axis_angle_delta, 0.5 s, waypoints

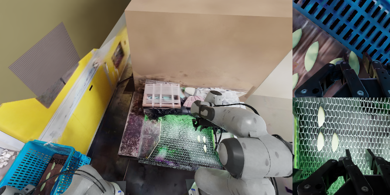R 379 -331 143, -23 11 -97, 14 99 8, 32. L -64 806 -91, -20 -12 -97, -45 89 -2, 31. Camera -77 33 1129, 62 1 -79, -2 -100 -3

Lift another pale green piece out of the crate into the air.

right position: 0.0 0.0 0.0; gripper: 3.1
left position: 0.0 0.1 -1.0; rotation: 0.99 0.13 -0.03 0.5; gripper: 0.0
